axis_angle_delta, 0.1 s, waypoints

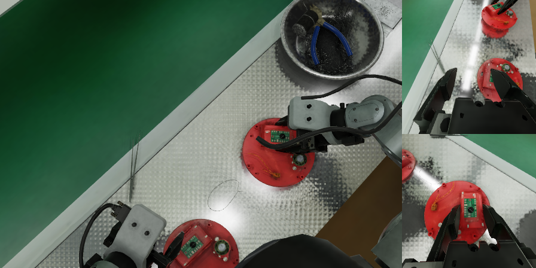R 199 -238 30, 53 47 -70, 66 -75 -1, 39. L 223 18 60, 15 -72 -68, -97 -23 3, 64. Camera 126 24 729, 23 -22 -95, -68 -73 0

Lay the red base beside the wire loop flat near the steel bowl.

right position: -1.4 -1.6 -0.3; rotation: -0.09 0.02 1.00 5.5; gripper: 0.0
left position: 1.3 0.0 -0.2; rotation: 0.32 -0.26 0.91 1.3; gripper: 6.4
